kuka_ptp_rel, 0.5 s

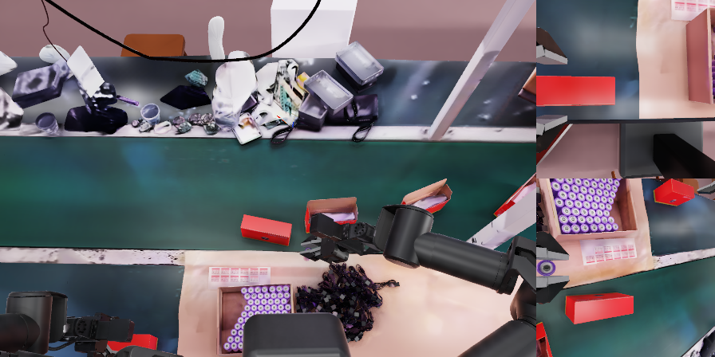R joints 97 -121 -81 -124 -62 35 18, 363 -58 193, 7 65 -75, 99 -14 -2, 18. L joints 6 131 -61 -129 22 -10 -13, 135 427 142, -1 -23 -97, -100 -1 1, 57. Camera 18 25 1304, 44 2 -90, 2 -100 -1

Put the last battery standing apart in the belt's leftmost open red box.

R: PTP_REL {A1 -0.22, A2 3.91, A3 1.17, A4 8.38, A5 5.41, A6 -5.00, A7 7.70}
R: GRIP(3.8)
L: GRIP(57.5)
